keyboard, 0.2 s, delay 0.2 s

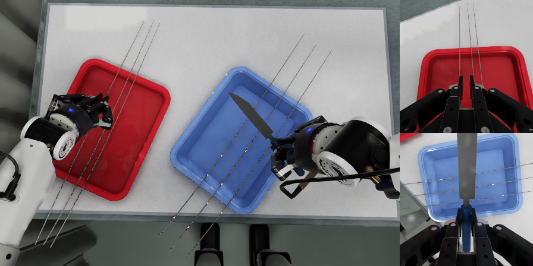R 148 608 65, -23 96 13, 70 7 71, 15. L -242 746 194, 22 78 58, 90 6 -42, 14. Camera 837, -1 99 15, 100 1 0

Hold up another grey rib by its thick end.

R> a10 f4 s5 l1 x15 L> d12 r12 s25 k2 e1 j1
